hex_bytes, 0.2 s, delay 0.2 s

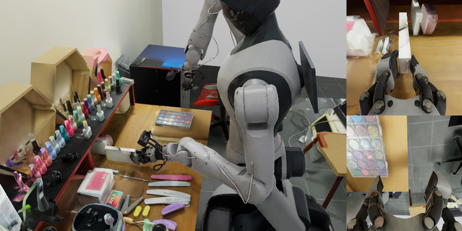R 65 776 1307, -18 98 4, 22 0 98, 90. L -180 827 848, -94 28 18, 19 0 98, 20. Camera 890, 0 58 81, 100 0 0

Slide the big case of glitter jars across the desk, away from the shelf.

7278149367F178C81041685E815968816817801FFF
